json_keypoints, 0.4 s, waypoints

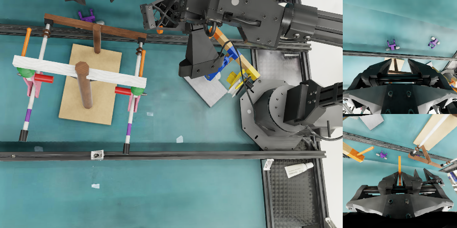R 174 -129 199, 44 18 -88, -32 95 3, 7. L 229 14 140, 9 -14 -99, 16 -97 16, 54. Camera -171 -3 758, 22 -22 -95, -3 -97 22
{"right": {"points": [120.3, -151.1, 304.1, 177.9, -142.4, 198.3, 169.2, -116.6, 199.2]}, "left": {"points": [217.5, 31.3, 258.4, 234.7, -22.0, 146.0, 222.8, 50.2, 134.4]}}

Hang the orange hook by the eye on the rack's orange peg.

{"right": {"points": [119.4, -140.8, 302.9, 167.2, -140.3, 192.4, 165.0, -120.4, 193.3]}, "left": {"points": [243.4, 33.2, 212.2, 261.3, -1.1, 92.6, 238.8, 70.1, 92.2]}}
